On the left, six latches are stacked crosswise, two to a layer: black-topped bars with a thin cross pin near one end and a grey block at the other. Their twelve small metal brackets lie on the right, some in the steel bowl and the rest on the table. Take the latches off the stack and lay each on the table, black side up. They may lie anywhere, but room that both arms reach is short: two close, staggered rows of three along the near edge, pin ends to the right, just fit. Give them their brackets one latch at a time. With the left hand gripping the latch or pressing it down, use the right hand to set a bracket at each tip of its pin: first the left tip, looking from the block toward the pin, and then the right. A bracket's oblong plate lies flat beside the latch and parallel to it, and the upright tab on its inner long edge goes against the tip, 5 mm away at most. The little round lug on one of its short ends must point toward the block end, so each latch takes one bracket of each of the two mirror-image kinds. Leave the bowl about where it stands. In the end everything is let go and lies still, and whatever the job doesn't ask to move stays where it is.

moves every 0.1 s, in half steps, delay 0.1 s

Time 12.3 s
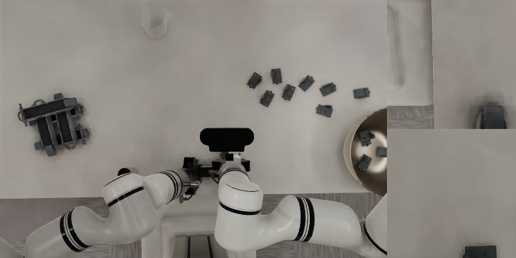C588 R528672232510599511600490502030e574590217 L507678224532595500498500600030e434598199

R555454524498506500500 L494506501
R581464535496512502500 L494506501
R615478549496520500500 L494506501
R625488556494522501500 L494506501
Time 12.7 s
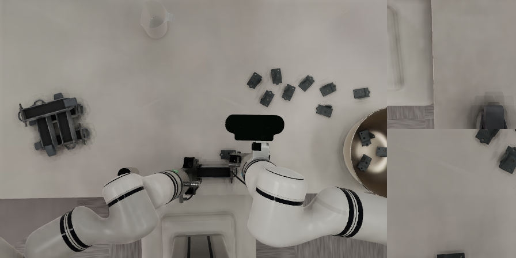C588 R542666239508599508600492495030e585586217 L507678224532595500498500600030e434598199

R632490559494524501500 L494506501
R632490557494526501500 L494506501
R632490557494526501500 L494506501
R630490557492524501500e541474489 L494506501
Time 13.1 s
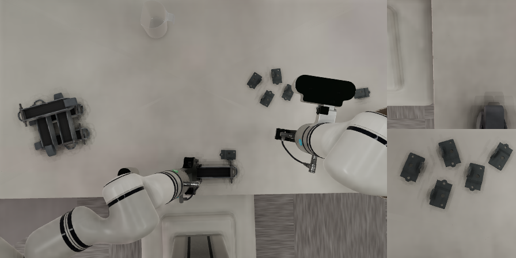C588 R568664251507600502598493480030e600580215 L507678224532595500498500600030e434598199

R617490553494520501500e526480495 L494506501
R599492541496518500500 L494506501
R566492532498510500500 L494506501
R541492525 L494506501
